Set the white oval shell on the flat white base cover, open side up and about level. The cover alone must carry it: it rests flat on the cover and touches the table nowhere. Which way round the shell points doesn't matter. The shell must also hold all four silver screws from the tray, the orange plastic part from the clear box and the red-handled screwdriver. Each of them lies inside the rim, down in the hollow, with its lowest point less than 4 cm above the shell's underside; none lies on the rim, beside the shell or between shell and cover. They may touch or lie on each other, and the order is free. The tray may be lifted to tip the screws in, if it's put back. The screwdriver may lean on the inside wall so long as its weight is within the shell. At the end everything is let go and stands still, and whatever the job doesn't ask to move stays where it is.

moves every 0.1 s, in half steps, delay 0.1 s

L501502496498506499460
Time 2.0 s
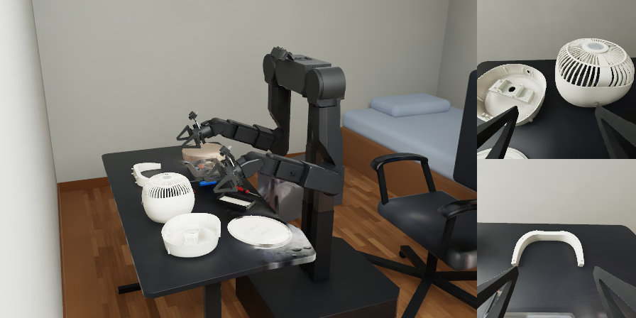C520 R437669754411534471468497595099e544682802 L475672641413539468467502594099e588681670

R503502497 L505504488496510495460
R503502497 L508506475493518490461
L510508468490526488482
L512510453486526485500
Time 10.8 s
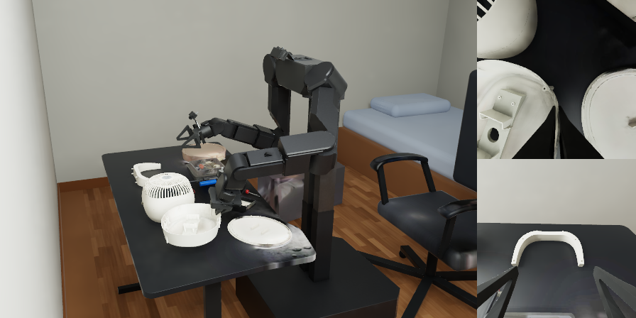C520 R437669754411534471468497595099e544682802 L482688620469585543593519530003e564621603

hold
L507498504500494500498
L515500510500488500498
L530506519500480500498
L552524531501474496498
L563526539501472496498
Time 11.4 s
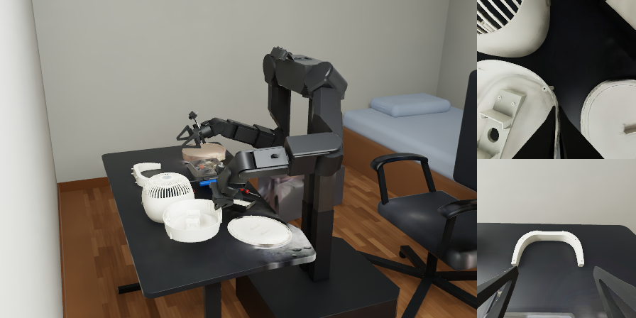C520 R437669754411534471468497595099e544682802 L482685621461584537588522542003e570623603

L560514544501468498498
L560510544499470496498
L562510551501472498498
L560508552502472499498
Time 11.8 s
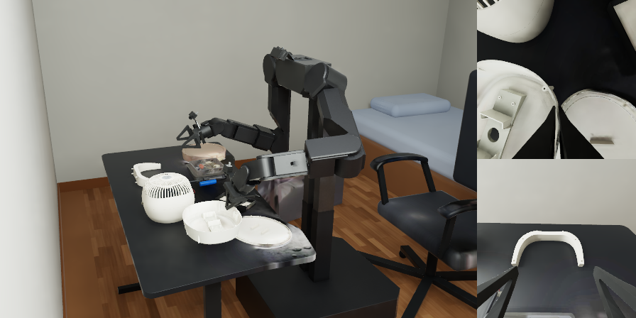C520 R437669754411534471468497595099e544682802 L491686627453585525573521565003e585624603

L563508555503472497498
L561508554503470497498
L557506557504470499498
L560506558503472497498
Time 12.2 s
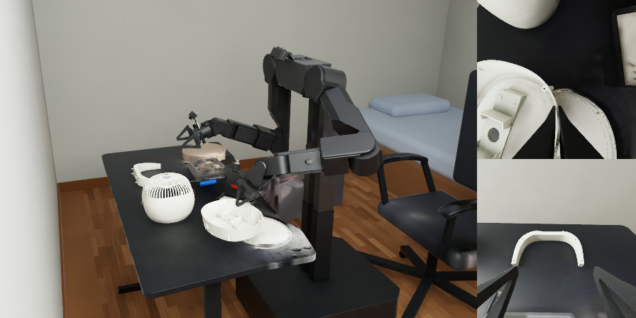C520 R437669754411534471468497595099e544682802 L500687633447584511552522582003e596624604

L559506556503472497498
L551510550504474499498
L544516548504480499498
L527516538506490498498
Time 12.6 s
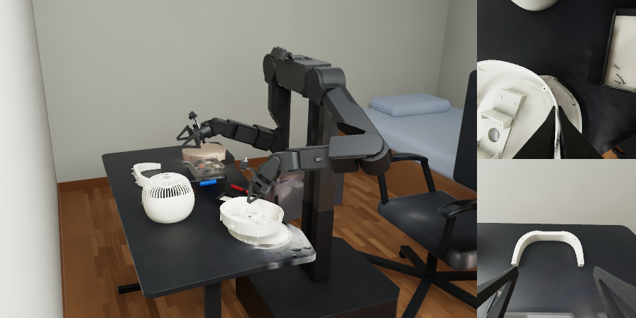C520 R437669754411534471468497595099e544682802 L509687639447585498532522592003e602625606

L518524534506494500498
L514528519504492499498
L519534524505496496498
L516534519
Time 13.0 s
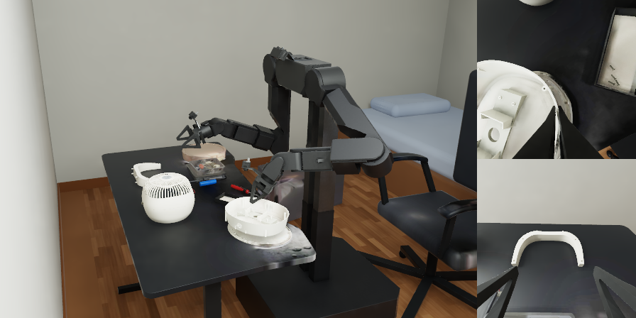C520 R437669754411534471468497595099e544682802 L511688642446584496527522594003e604629608

L514534515
L515536510503498495498
L515540510505498495498
L517540508503498495498
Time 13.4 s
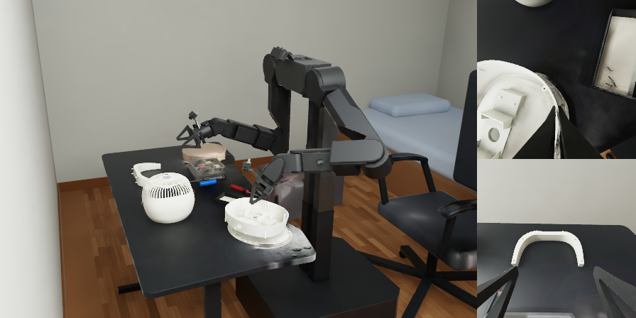C520 R437669754411534471468497595099e544682802 L511690643445583496526522594003e604631609

L515538508502498493498
L516534512504498493498
L513526509503498495498
L512522507
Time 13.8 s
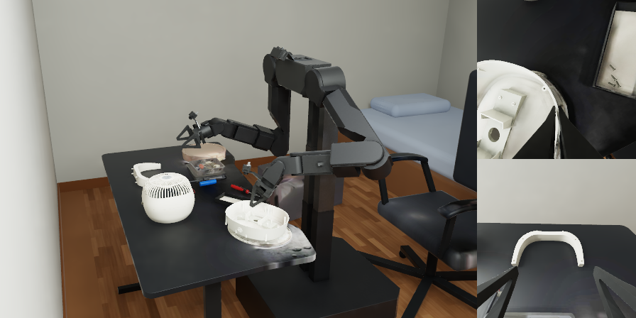C520 R437669754411534471468497595099e544682802 L511692643445583496526522594003e604632610

L513522509
L515522508
L513522509
L512518507
L507510502
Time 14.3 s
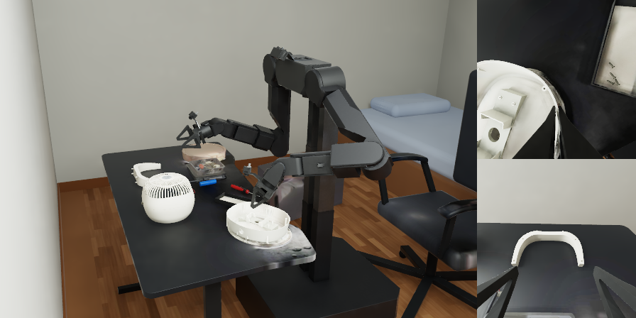C520 R437669754411534471468497595099e544682802 L512694644446584496526521594003e604633610

L504504501
hold
hold
hold
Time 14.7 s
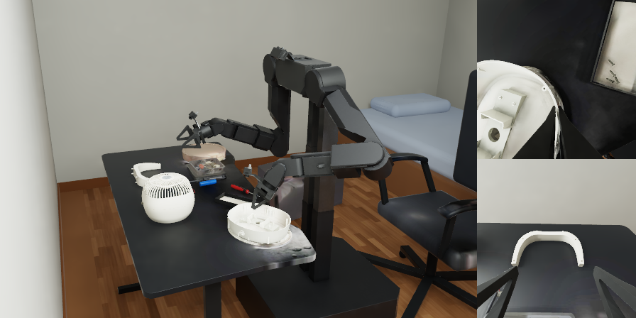C520 R437669754411534471468497595099e544682802 L513695644447585496526520594003e605633611

hold
hold
hold
hold
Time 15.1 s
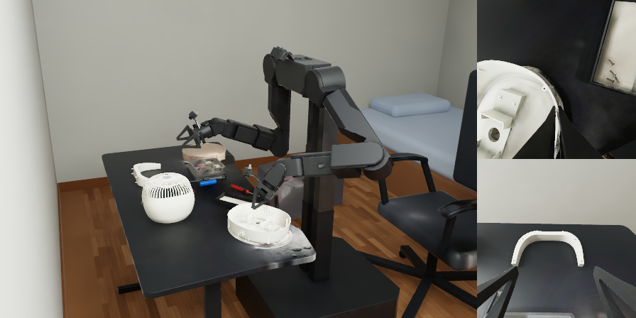C520 R437669754411534471468497595099e544682802 L513695644447585496526520594003e605633611

hold
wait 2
L500502500502500499523
L501502502502500499523
L499500498500500500517
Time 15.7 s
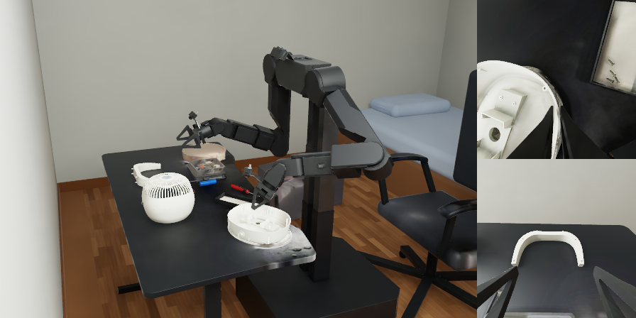C520 R437669754411534471468497595099e544682802 L513695644447585496526520594016e605633611

hold
hold
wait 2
L508488500
L515474500
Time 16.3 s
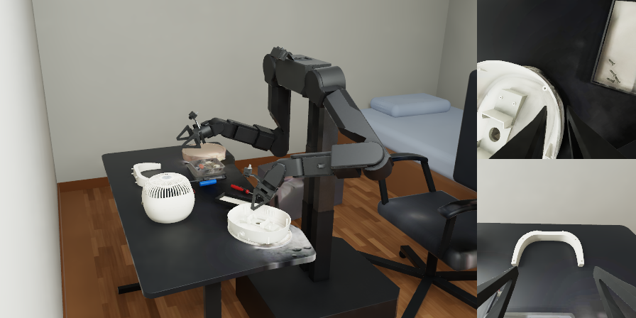C520 R437669754411534471468497595099e544682802 L513695644447585497526520594025e605633610

L522458506
L519438509499506504500
L505442526504512507500
L491454536508514508500
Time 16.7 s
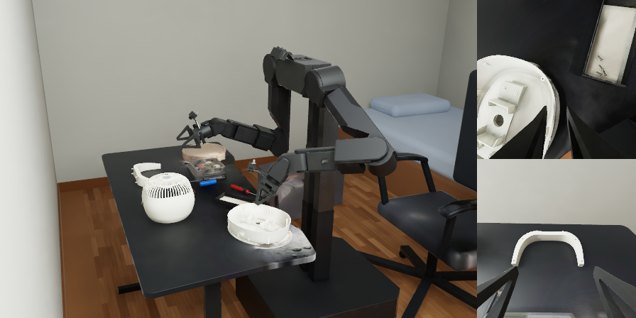C520 R437669754411534471468497595099e544682802 L517690646447585499527518595025e607629609

L471468545511514509500
L455474548511516511500
L440476554514516515500
L442484553514516515500
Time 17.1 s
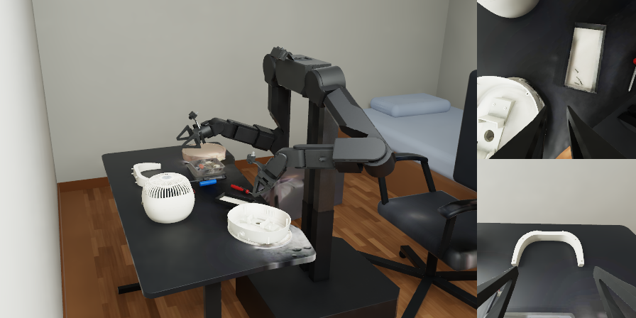C520 R437669754411534471468497595099e544682802 L513685655444582512536511592025e605630609

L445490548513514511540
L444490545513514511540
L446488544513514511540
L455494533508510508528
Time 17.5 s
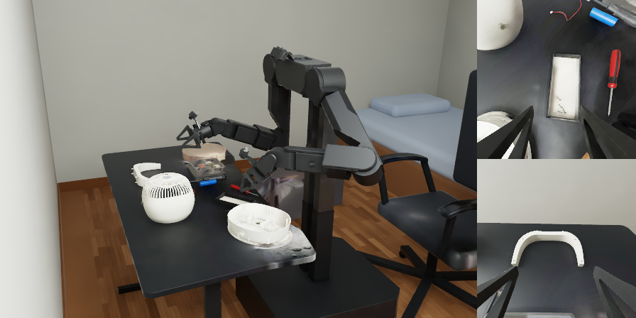C520 R437669754411534471468497595099e544682802 L505685666442576527546504589065e599639612

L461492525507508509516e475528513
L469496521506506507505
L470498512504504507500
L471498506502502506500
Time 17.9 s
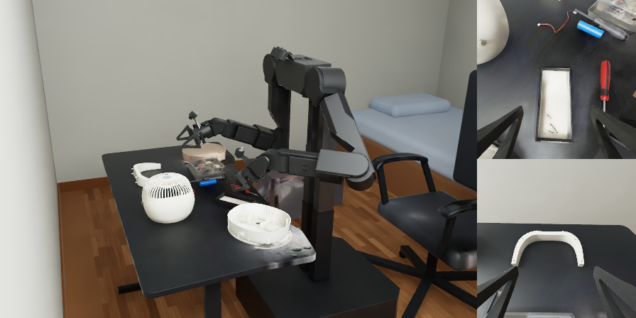C520 R437669754411534471468497595099e544682802 L500686673441573536552500586087e595645615

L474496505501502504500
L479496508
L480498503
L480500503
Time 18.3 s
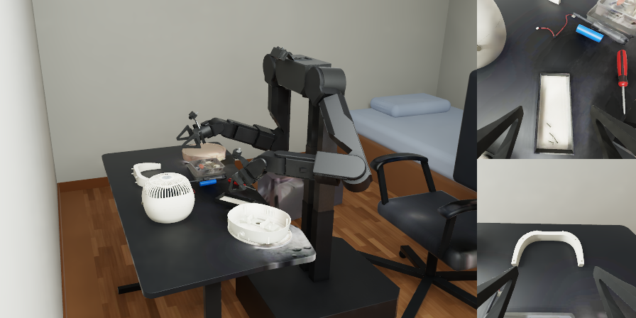C520 R437669754411534471468497595099e544682802 L498687674441572537552499585087e593647616

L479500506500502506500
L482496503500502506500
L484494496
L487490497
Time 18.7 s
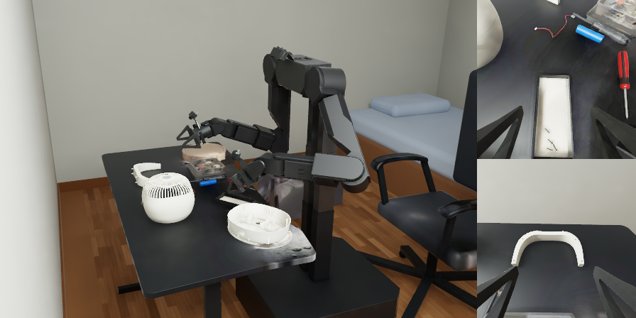C520 R437669754411534471468497595099e544682802 L497689676441571538553498585087e592648617

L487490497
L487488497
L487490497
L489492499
